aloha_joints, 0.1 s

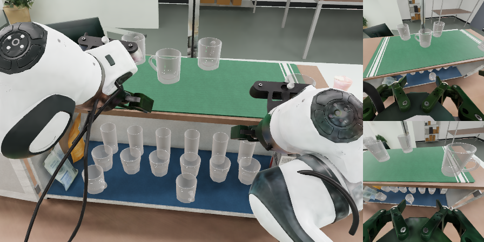R joints -16 -60 57 -139 31 137 25, 368 -162 448, 71 5 -70, 4 -100 -4, 88. L joints 2 -47 -46 -134 -15 139 -24, 377 148 516, 69 -18 -70, -24 -97 2, 87. Camera -177 1 903, 79 3 -61, 6 -100 2
[0.031, -0.813, -0.797, -2.346, -0.256, 2.433, -0.422, 0.99, -0.272, -1.039, 0.993, -2.420, 0.541, 2.388, 0.444, 1.00]

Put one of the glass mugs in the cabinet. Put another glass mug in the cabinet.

[0.000, -0.645, -0.687, -2.145, -0.251, 2.333, -0.181, 1.00, -0.271, -1.058, 0.861, -2.337, 0.464, 2.296, 0.362, 1.00]
